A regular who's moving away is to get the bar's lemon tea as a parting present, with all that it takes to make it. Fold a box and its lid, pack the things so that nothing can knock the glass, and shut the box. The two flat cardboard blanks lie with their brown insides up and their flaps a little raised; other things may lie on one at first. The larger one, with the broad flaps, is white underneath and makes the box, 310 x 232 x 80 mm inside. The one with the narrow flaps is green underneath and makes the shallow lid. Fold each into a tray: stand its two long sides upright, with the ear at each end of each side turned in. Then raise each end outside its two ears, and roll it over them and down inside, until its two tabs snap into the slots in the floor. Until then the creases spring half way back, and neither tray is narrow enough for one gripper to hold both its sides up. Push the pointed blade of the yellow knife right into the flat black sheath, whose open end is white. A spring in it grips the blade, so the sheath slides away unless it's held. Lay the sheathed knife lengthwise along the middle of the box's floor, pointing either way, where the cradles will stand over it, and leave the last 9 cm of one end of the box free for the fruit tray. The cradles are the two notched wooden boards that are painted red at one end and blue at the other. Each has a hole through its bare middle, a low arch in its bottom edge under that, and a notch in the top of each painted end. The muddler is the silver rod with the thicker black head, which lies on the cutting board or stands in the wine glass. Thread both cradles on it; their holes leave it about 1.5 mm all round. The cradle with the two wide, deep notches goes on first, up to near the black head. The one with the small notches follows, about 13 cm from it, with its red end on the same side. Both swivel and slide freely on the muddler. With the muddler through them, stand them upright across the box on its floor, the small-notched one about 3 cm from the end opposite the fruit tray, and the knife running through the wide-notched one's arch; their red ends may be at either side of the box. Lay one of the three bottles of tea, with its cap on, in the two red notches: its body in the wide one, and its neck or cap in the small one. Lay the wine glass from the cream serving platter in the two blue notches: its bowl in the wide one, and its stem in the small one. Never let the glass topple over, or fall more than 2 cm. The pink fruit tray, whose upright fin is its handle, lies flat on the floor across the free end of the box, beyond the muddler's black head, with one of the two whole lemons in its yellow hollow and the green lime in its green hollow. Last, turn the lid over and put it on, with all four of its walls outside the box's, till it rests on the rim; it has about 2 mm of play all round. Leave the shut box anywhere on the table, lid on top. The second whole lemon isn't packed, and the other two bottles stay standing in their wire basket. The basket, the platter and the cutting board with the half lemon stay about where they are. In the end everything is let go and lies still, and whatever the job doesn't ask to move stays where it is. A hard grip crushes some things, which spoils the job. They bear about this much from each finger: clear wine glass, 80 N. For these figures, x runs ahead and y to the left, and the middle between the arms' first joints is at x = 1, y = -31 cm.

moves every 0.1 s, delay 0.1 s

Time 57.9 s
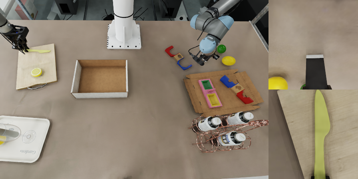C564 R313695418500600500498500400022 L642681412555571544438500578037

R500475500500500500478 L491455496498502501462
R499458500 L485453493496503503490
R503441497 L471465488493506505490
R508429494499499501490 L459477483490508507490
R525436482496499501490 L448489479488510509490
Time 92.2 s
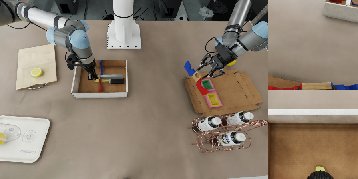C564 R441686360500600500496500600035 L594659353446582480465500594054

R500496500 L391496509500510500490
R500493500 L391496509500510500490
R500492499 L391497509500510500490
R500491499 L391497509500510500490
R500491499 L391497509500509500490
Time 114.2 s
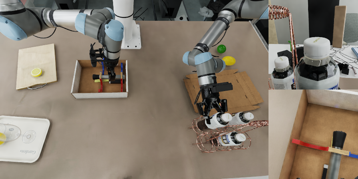C564 R464669351481598493472502596071 L598649281516535408401501483063

R397500447489467526500 L441443528510481505490
R398499447487468525500 L421470537514475506490
R399499447486468524500 L405491545516471507490
R400498447484468522500 L399501549517470508490
R401498447482468521500 L397504550517469508490
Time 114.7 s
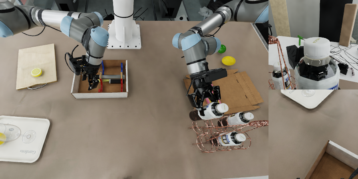C564 R433670335462588471441501581071 L579635289532546417407500464063

R401498447480468519500 L397504551516470509490
R402497448479468518500 L398504550515470510490
R402497448478468516500 L399505550514470511490
R402496449477468515500 L399506549513469512490
R403496449476468513500 L398507549513469513490
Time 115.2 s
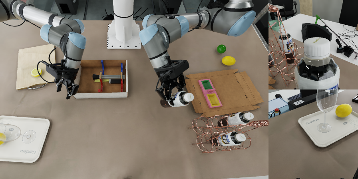C564 R404671319462571441417501556071 L549638304549563440423500437063

R403497450475469512500 L398507548512469514490
R407497454476471510500 L398508548511469515490
R412497457477473508500 L397509548510470516490
R426497466481477507500 L397511548509470516490
R439497473485482505500 L397512547508470517490
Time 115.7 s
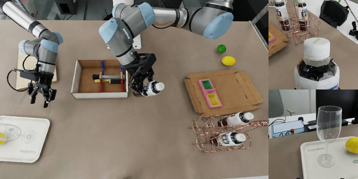C564 R378671304479550416403501526071 L518641318554577465446500416063

R457497483490488504500 L397513547507470517490
R472498490493493502500 L396513547506470517490
R486498496497497501500 L396514546505470518490
R495499499499500501500 L397515545504470518490
L402515543503472518490
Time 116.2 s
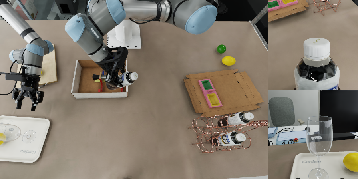C564 R366670299488540409401500513071 L485646334545588489478499402063

L407515540502473517490
L423511533502478514490
L437508527501482511490
L460504517501489507490
L478502509500494504490
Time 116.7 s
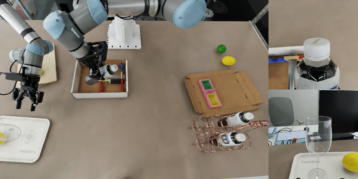C564 R366670299487540409401499514071 L463650344534594500501500400063

L489500504500497502490
L495499501
L497498500
L498498500
L498498500
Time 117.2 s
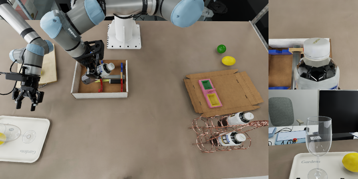C564 R366670299487540409401499514071 L459651345532595501505500400063

L498498500
L498498500
L499499500
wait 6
R498505488500500500480 L505520500500500507490
R497511476500500500480 L510539500500500514490
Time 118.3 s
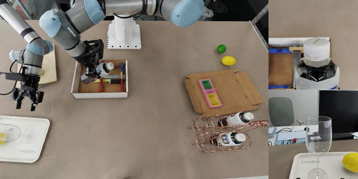C564 R366670299487540409401499514071 L458650345531595501505500400063

R496516463500500499480 L515559501499500521490
R495519454 L519572500499500526490
R494522447500500499495 L520572500498500528490
R494523444 L520569501499500528490
R494522445 L518557501499500528490
